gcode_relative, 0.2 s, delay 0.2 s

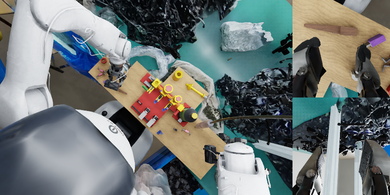R 394 -424 319, 31 -38 -87, 71 70 -5, 51. L 240 202 119, -50 -20 -84, -43 90 4, 46. Camera 241 -31 985, 6 6 -100, 69 -73 0

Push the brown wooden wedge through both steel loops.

T1 G91 G1 X4.0 Y-1.1 Z-6.6 A-1.0 B-0.2 C-0.8 S51.1
T2 G91 G1 X0.0 Y3.3 Z-3.1 A0.0 B-0.7 C-1.1 S47.5
